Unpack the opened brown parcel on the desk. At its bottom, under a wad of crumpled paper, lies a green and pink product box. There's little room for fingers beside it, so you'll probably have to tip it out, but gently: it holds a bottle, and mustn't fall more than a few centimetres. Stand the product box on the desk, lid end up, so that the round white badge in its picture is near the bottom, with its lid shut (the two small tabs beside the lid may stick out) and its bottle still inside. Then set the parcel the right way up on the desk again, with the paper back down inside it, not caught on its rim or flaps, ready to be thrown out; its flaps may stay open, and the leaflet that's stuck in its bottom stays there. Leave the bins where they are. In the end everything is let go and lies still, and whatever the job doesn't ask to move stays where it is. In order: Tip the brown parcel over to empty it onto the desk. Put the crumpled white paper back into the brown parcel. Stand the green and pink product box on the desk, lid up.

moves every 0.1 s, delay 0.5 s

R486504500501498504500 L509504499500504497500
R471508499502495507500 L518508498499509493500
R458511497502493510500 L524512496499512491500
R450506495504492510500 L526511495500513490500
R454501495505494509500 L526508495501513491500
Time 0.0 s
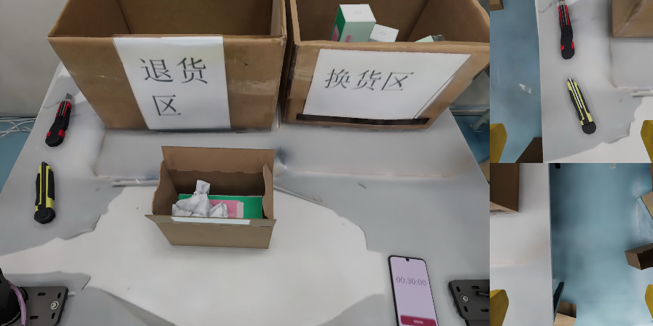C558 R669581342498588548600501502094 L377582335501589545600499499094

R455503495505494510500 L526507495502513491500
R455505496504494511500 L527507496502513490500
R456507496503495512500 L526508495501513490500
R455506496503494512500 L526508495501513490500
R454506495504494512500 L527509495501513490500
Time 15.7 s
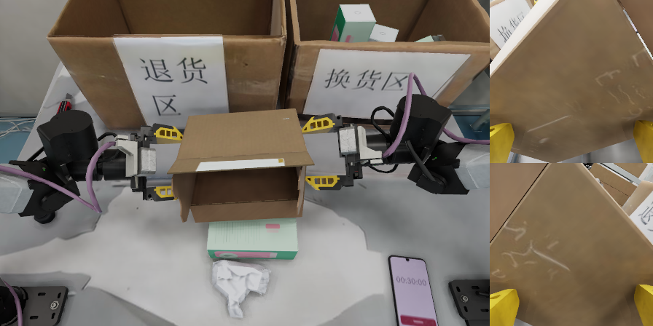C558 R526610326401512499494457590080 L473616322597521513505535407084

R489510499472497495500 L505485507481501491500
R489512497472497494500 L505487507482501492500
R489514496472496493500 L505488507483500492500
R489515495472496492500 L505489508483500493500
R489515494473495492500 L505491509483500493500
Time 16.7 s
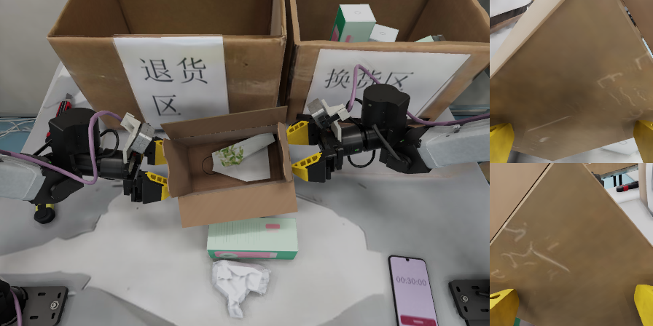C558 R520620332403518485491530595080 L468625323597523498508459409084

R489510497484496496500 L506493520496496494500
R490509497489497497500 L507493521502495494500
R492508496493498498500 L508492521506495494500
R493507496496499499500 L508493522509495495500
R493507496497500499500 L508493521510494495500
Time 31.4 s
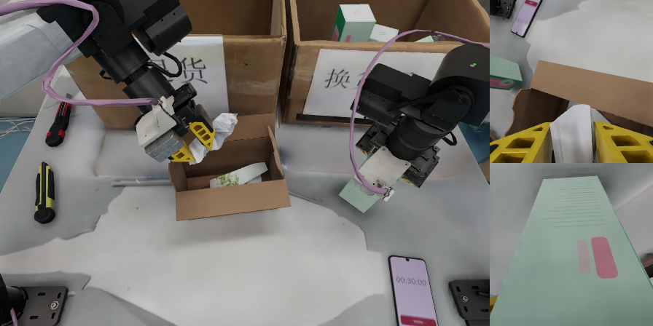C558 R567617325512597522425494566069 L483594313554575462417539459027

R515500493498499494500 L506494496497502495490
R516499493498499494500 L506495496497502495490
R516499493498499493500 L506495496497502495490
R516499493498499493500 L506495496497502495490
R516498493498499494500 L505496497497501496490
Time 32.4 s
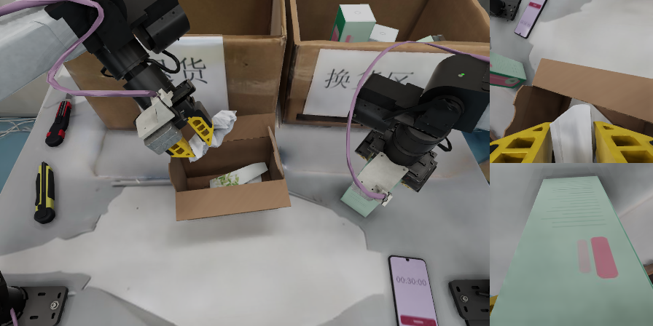C558 R569621324515597521425497566069 L483594315556572460418540458027

R500497500
R500498501
hold
hold
hold
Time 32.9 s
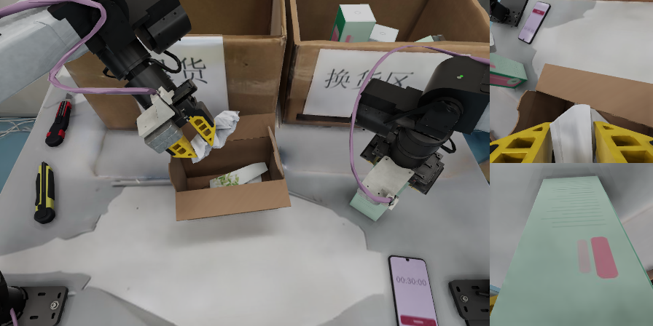C558 R572621323519596519424502565069 L484593314557570458419541458027

hold
R499504500 L504510505503500501490
R500506499499500499500 L509520510505500502490
R499505499 L514533513505501504490
R498503501 L516546513505501507490
R498502501 L516553512505502509490
R498502501 L516553509506502509490
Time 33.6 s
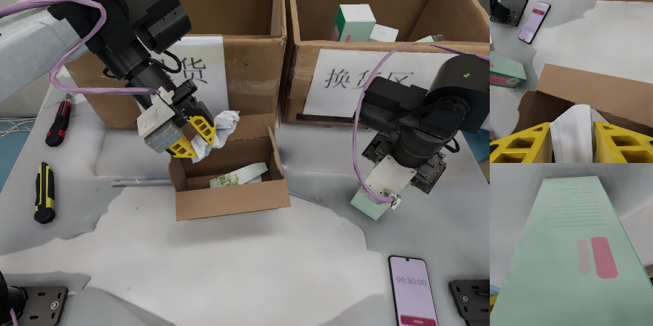C558 R572620323518596519424501565069 L484593314558570458419541458027

R498502501 L512539506505502507490
R498502501500500501526 L510538506505502507490
R498502501500500501526 L510541506506502507490
R498502501500500501516 L507536505505501507490
R498502500 L507541502504502508490
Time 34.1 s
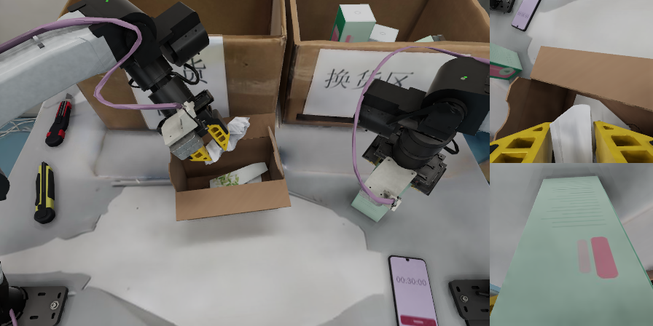C558 R573621322519596519424502565069 L490606319554574460417539461027

R498502499 L507545501504502508490
R499502499 L505538500503502508490
L503537500503502508490
R500501499 L502534499503502507490
R502497497498500499500 L501528499503501506490
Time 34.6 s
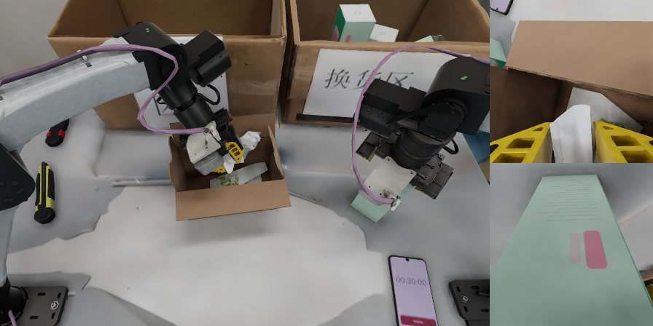C558 R572621323519596520424501565094 L494618321549578462414537464027

R504493495498500498500 L500526497503501506490
R504487495498500497500 L499520497502501505490
R504481496 L498515497501501505490
R503474497 L497511497501501504518
R504473496498500498500 L497510498501500504518
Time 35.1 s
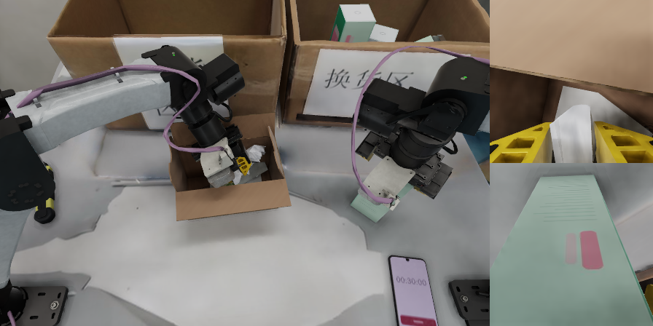C558 R572621323518596520424501565094 L497630322544581463412533467027

R499472500500500501500 L497508497501500504513
R494471504503499504500 L497508497501500504500
R497474502504500505500 L492495494498500503500
R502476498505500505500 L489481491495499501500
R504475497506500506500 L485466491493498499500
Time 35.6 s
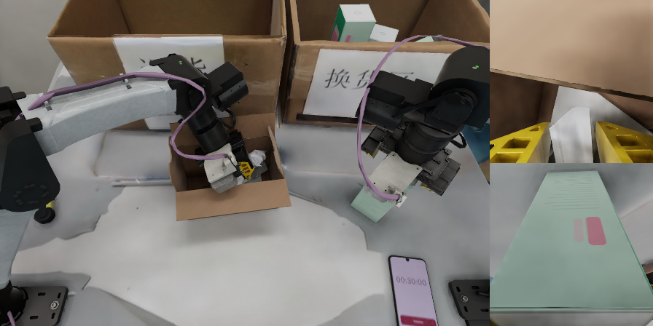C558 R573615322519596519424502565094 L497632322543582463411532468043

R502473499508500507500 L485452490493498496500
R500477500507500506500 L488446492495498493500
R497480501507500506500 L488435493496497490500
R496481502507501506500 L487430492497497489500
R496481502507501506500 L488435491496497490500
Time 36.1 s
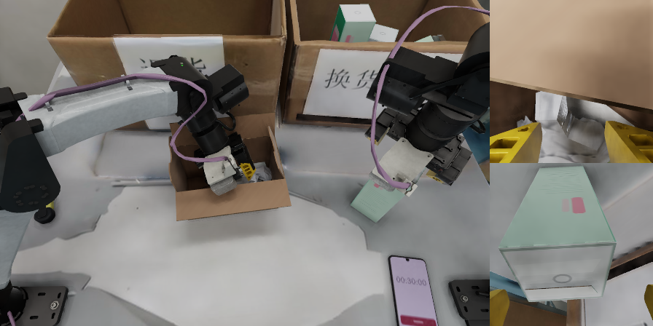C558 R572606323513596524424494565094 L495633320539583461410528467044

R496484503506501506500 L486437490496497490500
R496487503504501505500 L485441489495497490500
R495490503503501504500 L484445488495497491500
R495491503503501503500 L488453490496497492500
R496492503503501503500 L490456491497498492500
